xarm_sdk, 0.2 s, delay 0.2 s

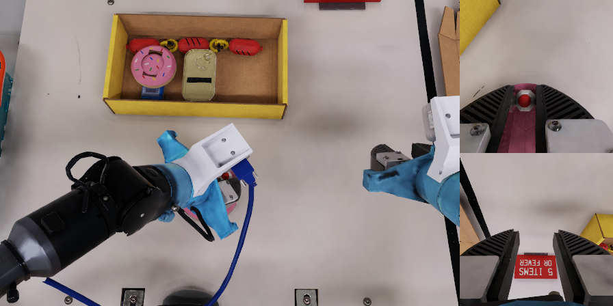R 275 -266 289, 54 4 -84, -7 100 0, 38. L 256 -17 222, 27 -43 -86, -84 -55 1, 19. Camera 122 -29 834, 27 1 -96, 0 -100 -1
right.set_servo_cartesian([275.1, -265.9, 288.6, 179.7, 33.0, -176.2])
right.set_gripper_position(333)
left.set_servo_cartesian([256.1, -17.5, 222.0, 179.6, -30.3, -56.7])
left.set_gripper_position(172)

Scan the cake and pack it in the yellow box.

right.set_servo_cartesian([275.1, -265.9, 288.6, 179.9, 33.1, -176.1])
left.set_servo_cartesian([266.8, 9.2, 264.1, 180.6, -31.6, -60.2])
left.set_gripper_position(0)
